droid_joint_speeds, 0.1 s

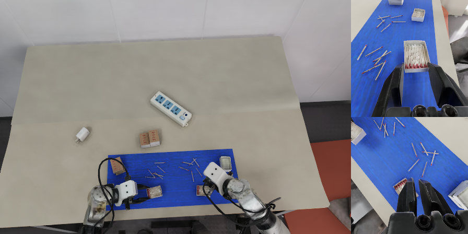R joints -34 -48 13 -30 40 79 29, 277 -95 85, 38 51 -77, 80 -60 -1, 7. L joints -9 41 -1 -1 -12 11 -77, 241 108 48, 16 -86 -48, -98 -18 0, 31. Camera 60 19 1020, 44 -1 -90, 0 -100 1

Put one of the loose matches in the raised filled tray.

[0.00, 0.00, 0.00, 0.00, 0.00, 0.00, 0.00, 0.92, -0.21, 0.34, -0.46, 0.13, -0.35, -0.16, 0.20, 0.63]
